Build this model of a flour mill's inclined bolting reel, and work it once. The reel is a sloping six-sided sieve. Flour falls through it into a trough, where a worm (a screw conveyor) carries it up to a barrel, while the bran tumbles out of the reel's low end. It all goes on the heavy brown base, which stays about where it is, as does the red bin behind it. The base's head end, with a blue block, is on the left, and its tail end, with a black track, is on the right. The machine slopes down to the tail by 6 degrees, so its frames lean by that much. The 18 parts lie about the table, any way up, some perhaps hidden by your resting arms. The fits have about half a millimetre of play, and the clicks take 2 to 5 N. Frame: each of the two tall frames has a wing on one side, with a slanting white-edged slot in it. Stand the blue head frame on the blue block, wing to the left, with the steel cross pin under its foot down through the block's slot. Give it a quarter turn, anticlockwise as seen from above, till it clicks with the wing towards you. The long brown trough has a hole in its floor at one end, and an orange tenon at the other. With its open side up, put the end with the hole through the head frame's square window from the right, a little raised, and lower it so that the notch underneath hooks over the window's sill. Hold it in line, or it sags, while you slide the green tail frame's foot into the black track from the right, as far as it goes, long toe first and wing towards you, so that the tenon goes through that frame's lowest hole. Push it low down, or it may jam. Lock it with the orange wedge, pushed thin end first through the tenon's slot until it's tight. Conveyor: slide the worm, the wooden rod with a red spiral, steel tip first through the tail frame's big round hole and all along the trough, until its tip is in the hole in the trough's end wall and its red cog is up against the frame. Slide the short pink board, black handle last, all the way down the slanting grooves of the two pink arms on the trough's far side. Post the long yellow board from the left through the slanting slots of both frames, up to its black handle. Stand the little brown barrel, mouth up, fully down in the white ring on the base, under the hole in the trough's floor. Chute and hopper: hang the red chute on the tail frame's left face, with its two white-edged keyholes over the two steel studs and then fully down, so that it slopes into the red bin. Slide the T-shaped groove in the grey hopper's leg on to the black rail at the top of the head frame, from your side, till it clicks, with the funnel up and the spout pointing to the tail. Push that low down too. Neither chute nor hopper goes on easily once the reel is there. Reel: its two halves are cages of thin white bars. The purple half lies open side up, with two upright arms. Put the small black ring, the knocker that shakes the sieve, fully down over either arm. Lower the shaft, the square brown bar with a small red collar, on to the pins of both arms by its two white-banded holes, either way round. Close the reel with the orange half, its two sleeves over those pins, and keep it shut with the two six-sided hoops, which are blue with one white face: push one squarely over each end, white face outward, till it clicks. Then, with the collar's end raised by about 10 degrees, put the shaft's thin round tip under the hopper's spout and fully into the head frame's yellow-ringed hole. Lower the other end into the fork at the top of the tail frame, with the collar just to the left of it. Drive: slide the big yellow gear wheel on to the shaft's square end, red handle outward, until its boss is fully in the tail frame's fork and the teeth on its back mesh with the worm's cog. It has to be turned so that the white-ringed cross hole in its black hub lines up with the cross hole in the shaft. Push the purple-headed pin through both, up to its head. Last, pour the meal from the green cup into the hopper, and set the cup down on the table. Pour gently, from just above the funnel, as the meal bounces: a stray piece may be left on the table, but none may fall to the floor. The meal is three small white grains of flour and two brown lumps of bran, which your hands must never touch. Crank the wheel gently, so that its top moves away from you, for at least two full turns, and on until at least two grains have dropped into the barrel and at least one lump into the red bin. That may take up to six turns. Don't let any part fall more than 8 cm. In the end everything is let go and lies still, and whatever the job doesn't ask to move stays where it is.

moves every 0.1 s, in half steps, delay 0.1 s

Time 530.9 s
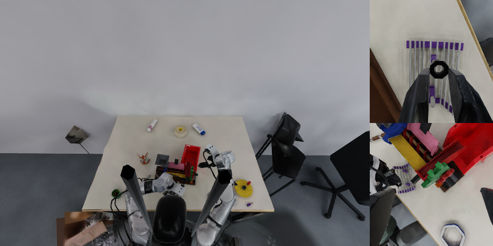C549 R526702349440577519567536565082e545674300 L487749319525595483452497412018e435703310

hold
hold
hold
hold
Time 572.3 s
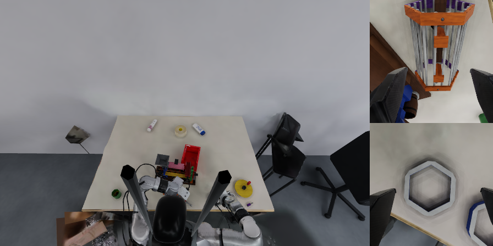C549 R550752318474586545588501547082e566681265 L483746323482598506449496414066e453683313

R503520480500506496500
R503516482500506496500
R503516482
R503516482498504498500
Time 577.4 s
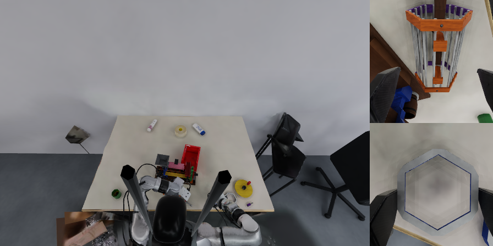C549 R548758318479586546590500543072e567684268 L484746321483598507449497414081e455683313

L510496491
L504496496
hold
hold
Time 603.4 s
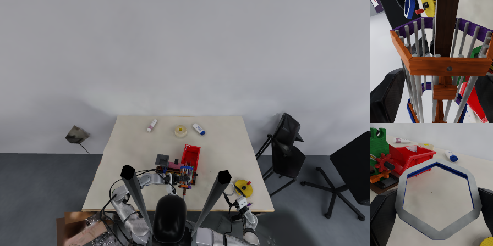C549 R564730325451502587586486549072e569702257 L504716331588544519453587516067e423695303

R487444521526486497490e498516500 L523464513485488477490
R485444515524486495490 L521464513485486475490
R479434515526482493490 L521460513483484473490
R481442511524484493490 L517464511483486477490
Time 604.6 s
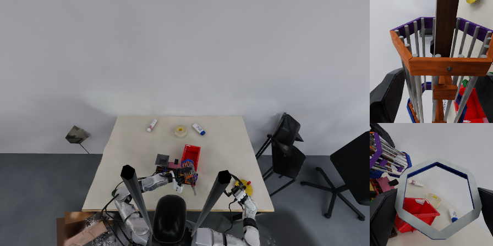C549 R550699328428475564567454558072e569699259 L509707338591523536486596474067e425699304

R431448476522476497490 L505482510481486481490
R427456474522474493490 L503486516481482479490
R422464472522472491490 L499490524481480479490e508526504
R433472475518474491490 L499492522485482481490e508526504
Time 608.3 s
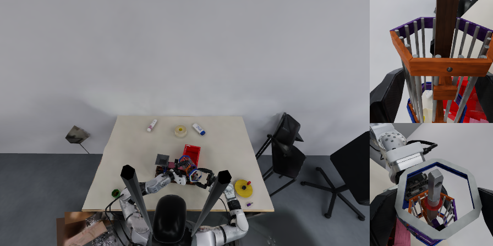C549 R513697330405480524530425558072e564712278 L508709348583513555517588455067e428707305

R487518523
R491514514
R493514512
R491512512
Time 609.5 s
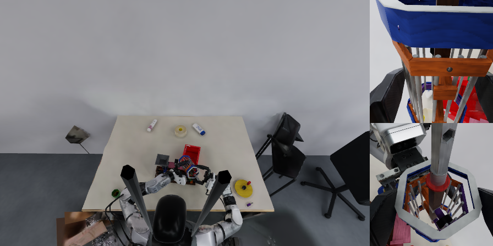C549 R510701337405481524530425559072e560715283 L508709348583513555517588455067e428707305

R494500498
R496500498
hold
hold
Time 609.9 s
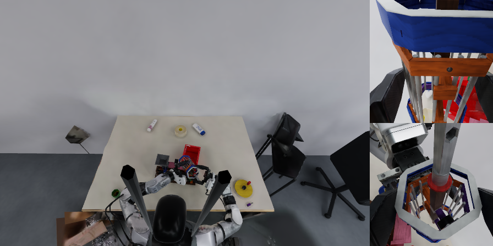C549 R510701336405481524529425559072e560715283 L508709348583513555517588455067e428707305

hold
R498500502
R496502506
R498504508
R501506510
R500506508
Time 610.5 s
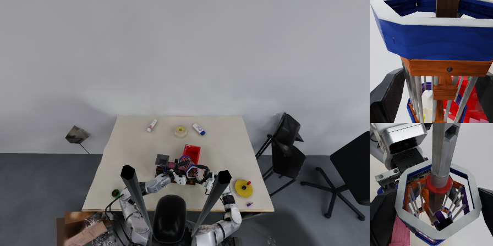C549 R509701337405481523529425559072e559716284 L508709348583513555517588455067e428707305

R498506506
R498508506
R498506506
R500506506498502498490
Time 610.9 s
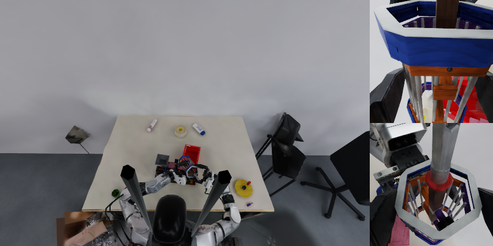C549 R509702338405480523529424559072e559716285 L508709349582513555517588455067e428707305

R500508506
R498508508
R499510510 L504498498
R499512510 L504498496
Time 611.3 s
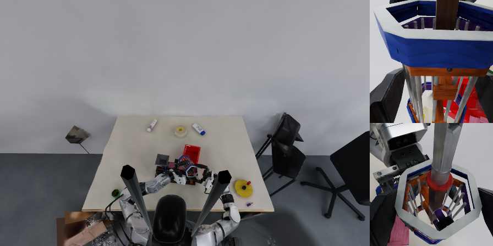C549 R508702339405481523529424558072e558716286 L507709349582513556517587455067e428707305

R499512510496500496490 L506496494
R500500500500500500490 L506496494
L506496492
L506496492
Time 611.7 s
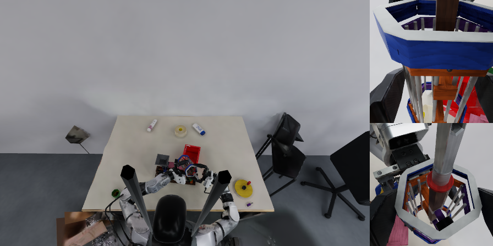C549 R508702339405481522529424558072e558716286 L507709349582513556517587455067e428707305

L504496494
R502502504 L504496496
R502502504 L504498496
R504502504 L504498496
R506502502496500498490 L504498496
R506502502 L502498496
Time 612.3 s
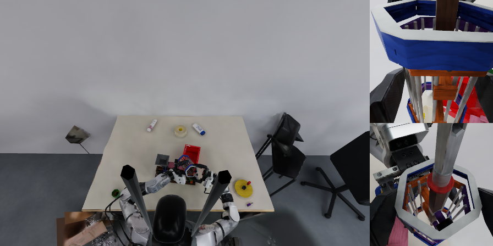C549 R508702338404480522529423558072e558716286 L507709349582513556517588455067e427707305

R508502502
R508502502494502498490
R510502501492502498490
R508502506492502500490
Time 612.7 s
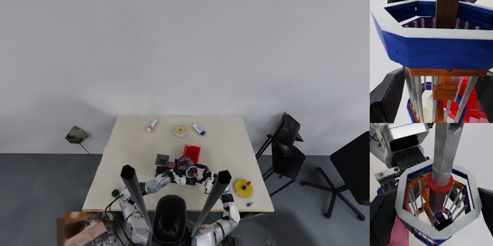C549 R509701337404481521527424558072e558716286 L508709348583513555517588455067e428707305

R506504508494502500490
R505508510
R503508512
R503508512
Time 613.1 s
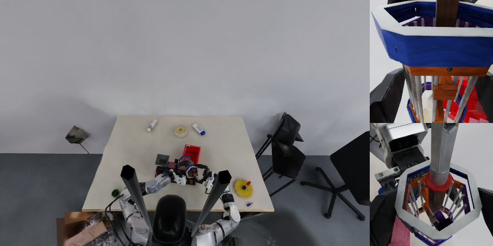C549 R509701338404481520527424559072e558716286 L508709348583513555517587455067e428707305

R503510512
R501510512
R501512512494504498490
R499512514494504498490
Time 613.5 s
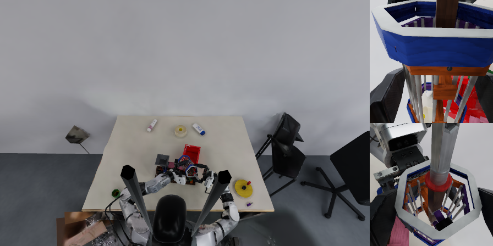C549 R508702338404481520528424559072e558716287 L507709349582513556517588455067e427707305

R499514514494504498490 L504498498
R499514516494504498490 L504498498
R501514514494502498490 L504498496
R501516514494502498490 L506496494
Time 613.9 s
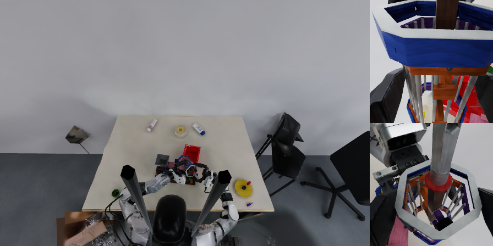C549 R508702339404480521528424559072e557717288 L506709350581514557517588455067e427707305

R501516514494502498490 L508496492
R501518514492504496490 L510496491
R501516512492504496490 L509494490502506498490
R503514510492504496490 L511494487502506498490
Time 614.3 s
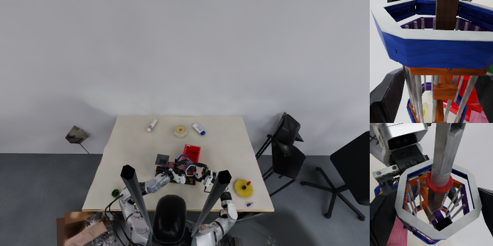C549 R507702340404480520528424558072e556717289 L506710351580514558517587455067e427707305

R503514510492504496490 L511492487502506498490
R503514510492504498490 L511492487502506498490
R503512510492504498490 L511492487502508498490
R502512508492504496490 L511492485502508498490
R502512508492504496490 L511492485502508498490
R504512508492502498490 L511492485502506496490
R506510506492502500490 L511492487502506498490
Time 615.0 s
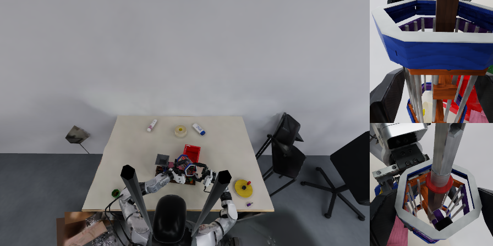C549 R507702340404481521528424559072e556717288 L506710351580515558517587455067e427707305

R506510504492500500490 L511492485502506498490
R506508504494500500490 L511492487502506498490
R508508504492500500490 L511492487502506498490
R506506504494500500490 L509492490502506498490
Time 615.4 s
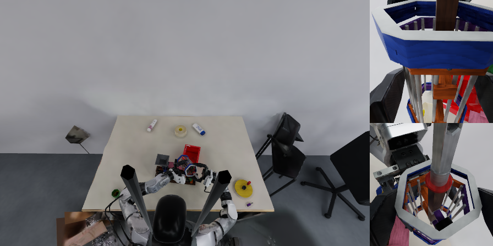C549 R508702340404480519527424560072e556717288 L506710350581515557516587454067e427707305

R506506504494500500490 L510492491502506498490
R508504504494500502490 L508492492502504498490
R506506506494500502490 L508492494
R504506506494500502490 L506492494
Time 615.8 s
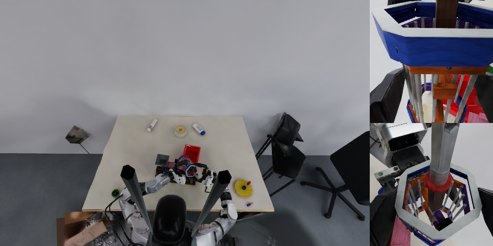C549 R508702339404480518527425560072e556717289 L507710349581515556516587454067e427707305

R505508510 L506492496
R503510510 L506492494
R501510510494502498490 L506492494
R500510508494502498490 L506492494
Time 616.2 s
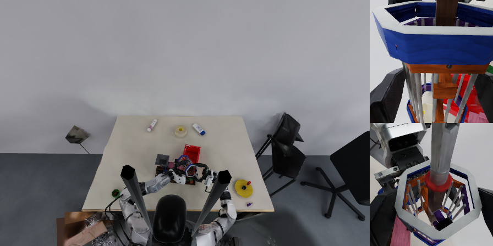C549 R508702340404479517527425561072e555717289 L506710350581515557516587454067e427707305

R498510508494502498490 L508492492502504496490
R498508508494502498490 L508492492502504496490
R501506510494502498490 L508492492502506498490
R503508512494502498490 L508494492502506498490
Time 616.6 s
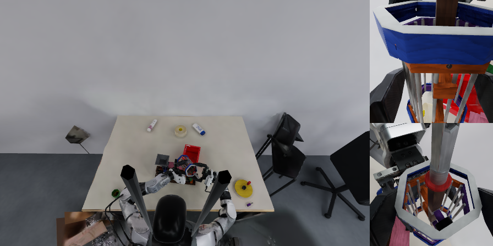C549 R508702340404479517527425561072e555717289 L506710350581514557517587455067e427707305

R503510510494502498490 L508494492502506498490
R503512510494504498490 L507494490502506498490
R501512510494504498490 L509494490502506498490
R499514510494504498490 L509494490502506498490
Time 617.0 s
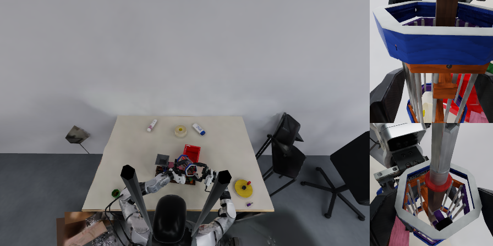C549 R508702340404479517527425560072e555717290 L506710350581514557517587455067e427707305

R499514512492504498490 L509494490502506498490
R499516514492502498490 L509494488502506498490
R497518514492502498490 L511494487502506498490
R497518514492502498490 L511494485502508498490
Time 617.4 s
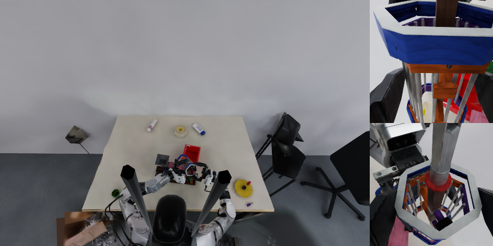C549 R507703341404478517528425560072e554718291 L505710351580515559517588455067e427707305

R499518514492502496490 L515492483502508496490
R497520514492502496490 L515490481502510496490
R499520514490502497490 L517490481502510496490
R501518512490504497490 L519490479502512496490
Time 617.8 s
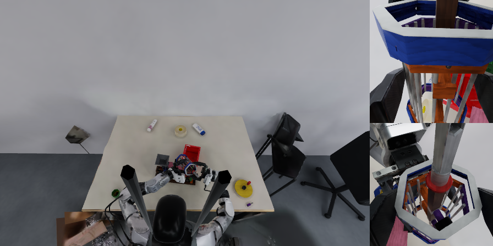C549 R507703342404478516527425560072e553718292 L505710352579515560517588455067e427707305

R501518510490504497490 L519488477502512496490
R501518510490504497490 L519488477502512496490
R503518510490504497490 L521488477502512496490
R503518510490504497490 L521488477504512496490
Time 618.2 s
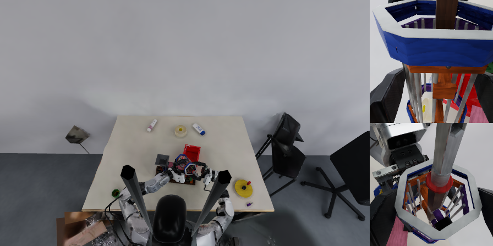C549 R507703342404479517527425560073e553718292 L504710352579516560517587455067e427707305

R503516510490502497490 L521488477504512496490
R503516510490502497490 L521488477502512496490
R502512506492502498490 L521488477502512496490
R504510504494504500490 L521488477502512494490
R504506502 L519486477504512496490
R506502502496502500490 L519486477504512496490
